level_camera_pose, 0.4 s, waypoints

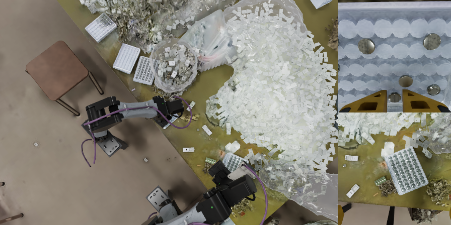R 224 1036 -33, 36 86 36, 69 1 -72, 93. L -39 1340 226, 0 100 0, 67 0 -75, 9. Camera 1357, 0 98 19, 100 0 0
R556759242536586536569501428093 L490835307500600500567500425009

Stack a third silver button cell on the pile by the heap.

L491829307506600502566497425005
